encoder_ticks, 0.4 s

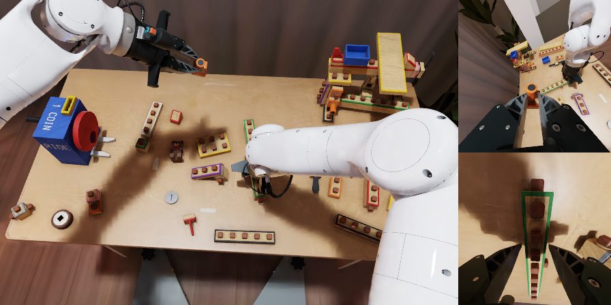R joints 11 -75 -57 -86 -24 -13 26, 477 -99 23, 27 6 -96, -18 98 1, 49. L joints 1 -50 -7 -68 -36 3 -61, 578 59 333, 24 -73 -64, -89 10 -44, 14. Camera 105 -46 829, 47 3 -88, 7 -100 0
2177,1192,1397,1075,1771,1900,2340,49,2061,1482,1963,1275,1644,2082,1351,14

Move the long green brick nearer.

2225,1213,1400,1020,1783,1896,2358,50,2061,1482,1963,1275,1644,2082,1351,0
